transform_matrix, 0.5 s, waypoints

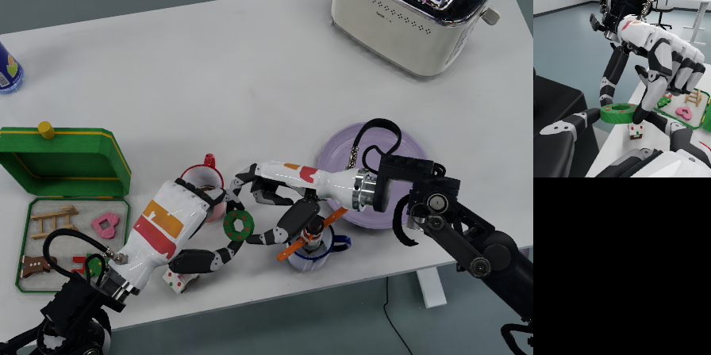R 380 3 212, -42 86 -30, 90 44 0, 41, tips -8 99 205, -9 164 210, -16 119 145, -37 124 145, -55 128 144. L 378 12 211, -1 -83 -56, 79 -35 51, 41, tips -16 114 185, -12 182 187, 1 134 131, 21 141 129, 39 150 128. Camera 148 9 948, 37 -7 -93, -18 -98 0
right matrix: -0.133 0.899 -0.416 0.380 0.270 0.437 0.858 0.003 0.953 0.001 -0.301 0.212; gripper: 0.041; thumb: -0.008 0.099 0.205; index: -0.009 0.164 0.210; middle: -0.016 0.119 0.145; ring: -0.037 0.124 0.145; little: -0.055 0.128 0.144
left matrix: 0.613 0.790 -0.007 0.378 0.435 -0.345 -0.831 0.012 -0.659 0.507 -0.556 0.211; gripper: 0.041; thumb: -0.016 0.114 0.185; index: -0.012 0.182 0.187; middle: 0.001 0.134 0.131; ring: 0.021 0.141 0.129; little: 0.039 0.150 0.128

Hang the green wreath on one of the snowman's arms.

right matrix: -0.136 0.899 -0.416 0.380 0.270 0.438 0.858 0.003 0.953 0.004 -0.302 0.211; gripper: 0.000
left matrix: 0.618 0.786 -0.002 0.377 0.435 -0.344 -0.832 0.012 -0.655 0.514 -0.555 0.211; gripper: 0.057; thumb: -0.016 0.111 0.186; index: -0.012 0.185 0.187
